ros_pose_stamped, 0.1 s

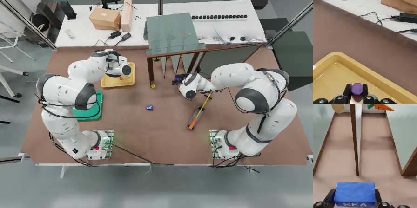R 528 -164 71, 72 9 -69, 13 -99 0, 56. L 655 406 125, 59 49 -64, 65 -76 2, 17. Camera -33 28 1051, 32 1 -95, -1 -100 -2
right_pose: {position: {x: 0.5279, y: -0.1635, z: 0.0709}, orientation: {x: -0.918, y: -0.061, z: -0.392, w: 0.024}}
right_gripper: {position: 0.0560}
left_pose: {position: {x: 0.6545, y: 0.4062, z: 0.1246}, orientation: {x: -0.849, y: -0.318, z: -0.399, w: 0.139}}
left_gripper: {position: 0.0173}

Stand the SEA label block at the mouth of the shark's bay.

right_pose: {position: {x: 0.5084, y: -0.1354, z: 0.0798}, orientation: {x: -0.914, y: -0.062, z: -0.400, w: 0.022}}
right_gripper: {position: 0.0152}
left_pose: {position: {x: 0.6544, y: 0.4062, z: 0.1245}, orientation: {x: -0.849, y: -0.318, z: -0.399, w: 0.139}}
left_gripper: {position: 0.0001}
